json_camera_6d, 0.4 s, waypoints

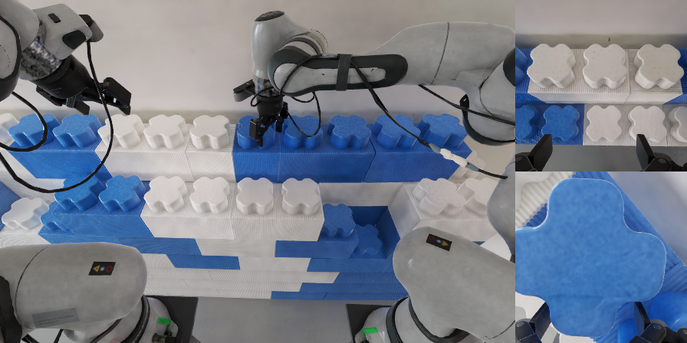R 39 -106 805, 3 68 74, 69 -55 47, 89. L -331 -133 552, 3 25 97, 100 1 -4, 90. Camera 1603, -2 -67 -74
{"right": {"position": [0.039, -0.106, 0.805], "rotation": [-0.723, -0.491, 0.486, 0.690, -0.548, 0.472], "gripper": 0.089}, "left": {"position": [-0.331, -0.133, 0.552], "rotation": [0.021, -0.969, 0.245, 0.999, 0.012, -0.038], "gripper": 0.090}}

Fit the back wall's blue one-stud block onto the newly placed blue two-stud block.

{"right": {"position": [0.035, -0.105, 0.808], "rotation": [-0.711, -0.514, 0.480, 0.703, -0.537, 0.467], "gripper": 0.089}, "left": {"position": [-0.331, -0.133, 0.552], "rotation": [0.021, -0.969, 0.245, 0.999, 0.012, -0.038], "gripper": 0.090}}
